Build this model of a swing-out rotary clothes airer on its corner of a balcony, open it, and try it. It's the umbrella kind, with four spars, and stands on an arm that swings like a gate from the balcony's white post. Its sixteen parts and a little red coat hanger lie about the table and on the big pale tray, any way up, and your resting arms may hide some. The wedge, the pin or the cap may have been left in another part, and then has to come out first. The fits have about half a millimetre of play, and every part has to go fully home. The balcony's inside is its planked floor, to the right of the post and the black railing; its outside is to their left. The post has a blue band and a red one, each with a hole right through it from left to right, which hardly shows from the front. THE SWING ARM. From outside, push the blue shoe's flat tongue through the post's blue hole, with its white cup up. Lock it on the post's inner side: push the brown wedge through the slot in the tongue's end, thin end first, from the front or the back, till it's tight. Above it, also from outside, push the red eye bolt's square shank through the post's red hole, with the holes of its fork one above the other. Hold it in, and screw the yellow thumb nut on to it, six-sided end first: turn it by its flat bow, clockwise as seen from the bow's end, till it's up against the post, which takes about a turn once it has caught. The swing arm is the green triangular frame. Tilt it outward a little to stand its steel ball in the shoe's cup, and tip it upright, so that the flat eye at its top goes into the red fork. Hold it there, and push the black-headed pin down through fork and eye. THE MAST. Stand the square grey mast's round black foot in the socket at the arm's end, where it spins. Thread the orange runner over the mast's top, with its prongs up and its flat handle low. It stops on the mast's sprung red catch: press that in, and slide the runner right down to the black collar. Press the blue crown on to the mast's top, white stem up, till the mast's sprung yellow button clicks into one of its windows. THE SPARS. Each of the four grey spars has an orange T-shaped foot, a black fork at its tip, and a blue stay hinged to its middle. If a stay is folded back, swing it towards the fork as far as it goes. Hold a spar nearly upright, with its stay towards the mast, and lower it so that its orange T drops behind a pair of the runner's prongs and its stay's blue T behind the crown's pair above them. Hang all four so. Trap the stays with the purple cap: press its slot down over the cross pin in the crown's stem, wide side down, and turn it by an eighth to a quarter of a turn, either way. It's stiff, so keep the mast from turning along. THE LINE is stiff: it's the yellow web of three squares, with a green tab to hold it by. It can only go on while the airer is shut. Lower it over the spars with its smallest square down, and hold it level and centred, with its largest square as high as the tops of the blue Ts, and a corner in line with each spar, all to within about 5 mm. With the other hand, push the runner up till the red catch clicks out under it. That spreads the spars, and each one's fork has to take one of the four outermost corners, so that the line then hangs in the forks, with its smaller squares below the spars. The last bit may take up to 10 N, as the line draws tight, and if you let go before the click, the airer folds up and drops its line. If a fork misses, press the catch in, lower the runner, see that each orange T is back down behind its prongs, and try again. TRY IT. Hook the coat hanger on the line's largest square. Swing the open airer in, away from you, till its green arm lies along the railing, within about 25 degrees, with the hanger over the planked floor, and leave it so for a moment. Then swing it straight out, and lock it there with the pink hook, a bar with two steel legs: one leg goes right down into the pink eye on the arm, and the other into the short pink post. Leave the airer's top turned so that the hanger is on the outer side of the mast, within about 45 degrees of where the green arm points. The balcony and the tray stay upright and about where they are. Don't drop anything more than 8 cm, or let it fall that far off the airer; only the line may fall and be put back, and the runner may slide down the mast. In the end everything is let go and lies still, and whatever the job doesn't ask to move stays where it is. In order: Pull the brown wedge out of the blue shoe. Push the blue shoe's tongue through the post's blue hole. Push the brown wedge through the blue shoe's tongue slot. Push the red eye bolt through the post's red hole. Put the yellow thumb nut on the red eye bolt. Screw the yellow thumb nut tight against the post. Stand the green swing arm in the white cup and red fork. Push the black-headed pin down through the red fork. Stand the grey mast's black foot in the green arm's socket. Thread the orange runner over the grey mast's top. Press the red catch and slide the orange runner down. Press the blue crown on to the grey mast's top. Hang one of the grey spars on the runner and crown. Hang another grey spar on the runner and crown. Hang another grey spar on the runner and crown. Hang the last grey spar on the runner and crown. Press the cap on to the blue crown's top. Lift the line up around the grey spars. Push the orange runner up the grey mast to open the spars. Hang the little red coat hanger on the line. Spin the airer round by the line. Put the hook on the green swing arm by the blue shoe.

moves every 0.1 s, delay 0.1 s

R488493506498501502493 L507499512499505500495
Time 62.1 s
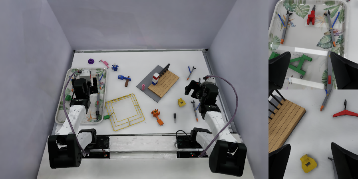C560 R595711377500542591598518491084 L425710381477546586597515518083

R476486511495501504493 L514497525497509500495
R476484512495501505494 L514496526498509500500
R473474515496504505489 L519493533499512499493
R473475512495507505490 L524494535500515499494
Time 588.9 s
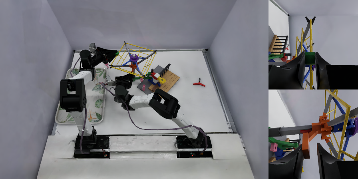C560 R498700396519497598502400497026 L475678424571501570500400501018

R526506472493495491500 L498501505501497500490
R535505478493497491500 L499501507501497501490
R531507485494499492500 L499501508501497502490
R532520488492498489500 L500498508
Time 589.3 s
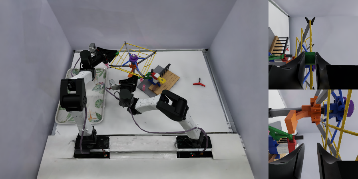C560 R506694389515499599501400498026 L474678425570500571499400501018

R534537490488498484500 L501498510
R537539491487498482500 L501499509501500501490
R539537491487498483500 L502498511
R541540492486497483500 L503498512
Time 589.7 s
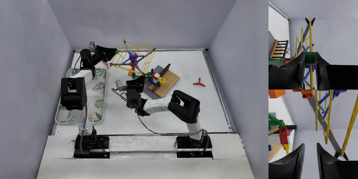C560 R516691385514501599499400502025 L474678428569499573500400499018

R544547491485497481500 L504496514
R545549490483497481500 L506496515499499501490
R545549490483497483500 L508498516
R546549489482497483500 L510498517
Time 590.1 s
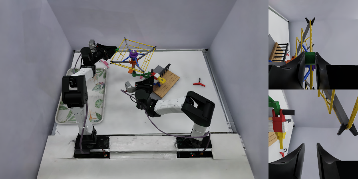C560 R530691383513507599493400507025 L474677432568499573500400498018

R547552488481498484500 L512498517
R548554488480498484500 L512499517
R548556488479498485500 L512499516498499500490
R549558487478498486500 L512499515
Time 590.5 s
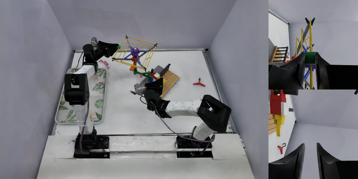C560 R543693381512514598491402515025 L476677438568498573501400497018

R548560486476499487500 L513499513
R548560485475499487500 L512499513
R548562486472499489500 L511501510
R550564486469499490500 L511502508497499500490
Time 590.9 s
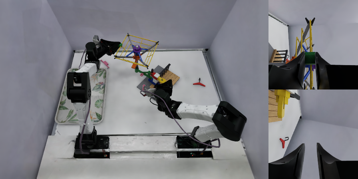C560 R557696379512523597490404524025 L479677442567498574500400497018

R541561486470499491500 L508503505497499500490
R538557489468500494505 L508502504497499500490
R536555492466500496505 L507502504497499500490
R538551498462502499500 L507502504497500500490
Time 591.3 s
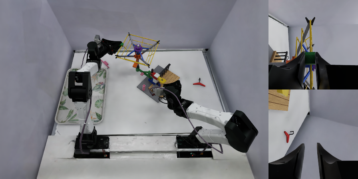C560 R569700379512536592493407537028 L481678444567498574500400497018

R538542504462504502500 L507502504497500500490
R532536509462504505500 L507502503497500500490
R530539510460504506500 L506502502497500501490
R521548502463502503500 L506502502497500501490
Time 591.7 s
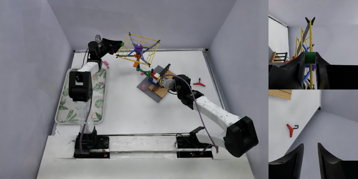C560 R583697386515552584503415553029 L481678445567498575500400498018

R521552500463502504500 L505502501497500501490
R523552499464503505500 L505501501
R523547501467503505500 L505501500
R529546503468505506500 L504501500
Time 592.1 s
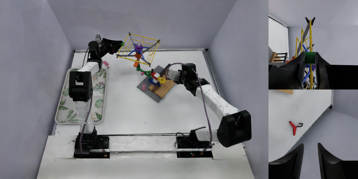C560 R591697393514567573511426566029 L482678445566499575500400498018

R528550500467505507500 L504501500
R527552500467505508500 L503501499
R531557499467506508500 L503501499
R531562495467506509500 L502501498
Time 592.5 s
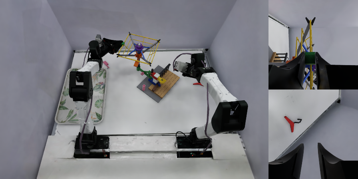C560 R602697401516575564520434573029 L482678446566500575500400500018

R532564493467506510500 L502501498
R532568490468507511500 L502501498
R530570487468507512500 L502500498
R526571484469507512500 L501501498
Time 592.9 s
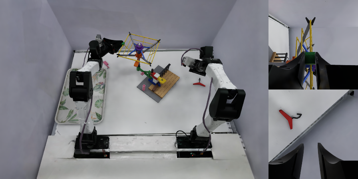C560 R615703406516584552530445578029 L482678446566500575501400500018

R515565481472505511500
R508564477474504510500
R503563474475503510500
R503562475476503510500
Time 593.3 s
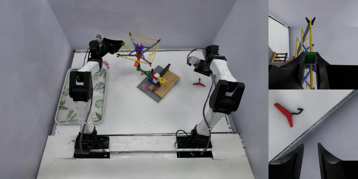C560 R624710407515589543538454581029 L482678446566500575501400500018

R502561476476503510500
R502559475477503509500
R499555475478502509500
R497553475479502509500
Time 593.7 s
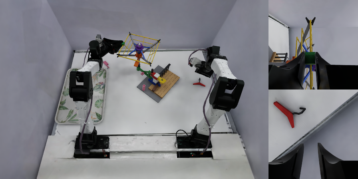C560 R627715407513591539540459582029 L482678446566500575501400500018

R496552475479502509500
R497552474479502509500
R496553474479502509500
R494551473479502508500
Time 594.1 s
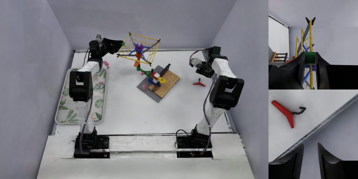C560 R629717407512592537542461582029 L482678446566500575501400500018

R492549474480502508500
R491546474480502508500
R490545474481501508500
R490545474481501508500
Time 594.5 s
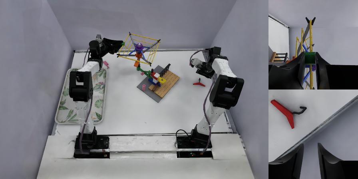C560 R630718407512593536542463583029 L482678446566500575501400500018

R490546473481501508500
R491543474481501507500
R492535476484502506500
R494524481488502504500
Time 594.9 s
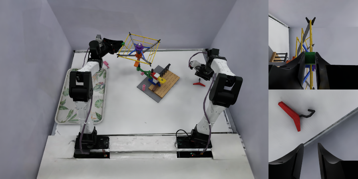C560 R629725405509596527543472586029 L482678445566501575501400500018

R496511487493502503500
R498504493497501501500
R499502496
hold
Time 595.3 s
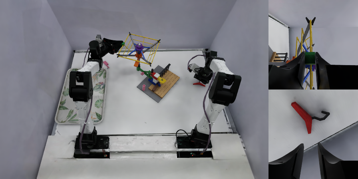C560 R628729401506598520545480587029 L482678445566501575501400500018

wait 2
R501511501
R502519502
R502519503
R503521507502500500500
